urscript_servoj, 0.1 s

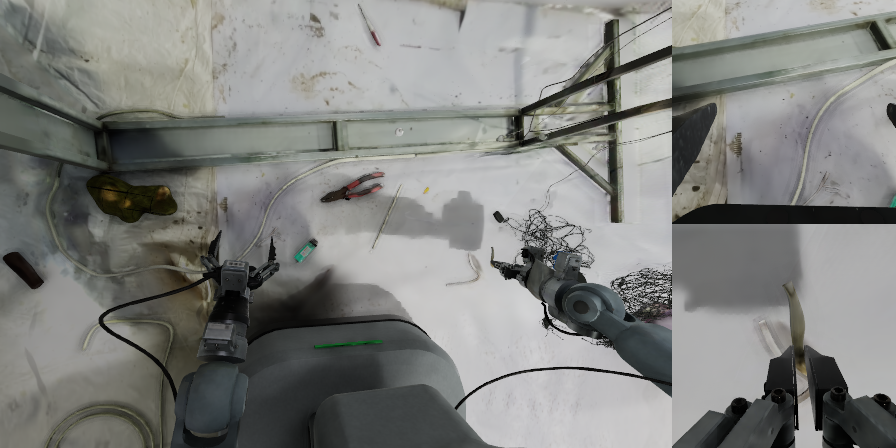R joints -92 12 -1 97 94 -19 17, 185 -481 80, 14 -2 -99, -16 -99 0, 8. L joints 114 -75 -31 -123 -9 15 0, 300 217 225, 80 -11 -59, -14 -99 0, 101. Camera 338 141 859, -3 -18 -98, -1 -98 18
servoj([-1.6135, 0.2023, -0.0128, 1.6923, 1.6473, -0.3275, 0.3045]) # right
rq_move(235) # right
servoj([1.9963, -1.3107, -0.5396, -2.1399, -0.1650, 0.2704, 0.0062]) # left
rq_move(0) # left

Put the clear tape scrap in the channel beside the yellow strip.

servoj([-1.5559, 0.2461, -0.0107, 1.6997, 1.6043, -0.3981, 0.3319]) # right
rq_move(255) # right
